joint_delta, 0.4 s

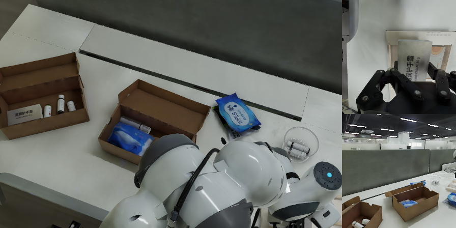R joints -28 30 -14 -123 15 151 26, 413 -387 84, 0 0 -100, 98 17 0, 62. Camera -11 -160 1253, 47 17 -86, 34 -94 0

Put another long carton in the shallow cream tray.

R463551510560510490459461
